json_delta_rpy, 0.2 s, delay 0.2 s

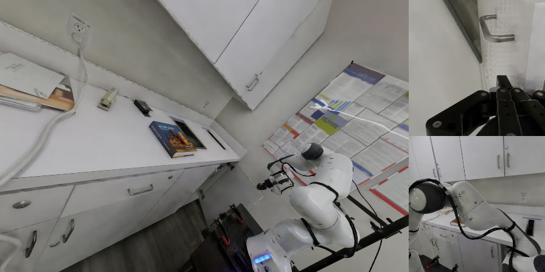R 178 -629 -76, 21 -6 -98, 48 87 5, 0. Camera 241 692 356, 46 -84 -29, -59 -53 60

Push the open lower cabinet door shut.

{"arm": {"position": {"x": 19.4, "y": 32.2, "z": -1.9}, "rotation": {"roll": -0.7, "pitch": -1.7, "yaw": 2.7}}}
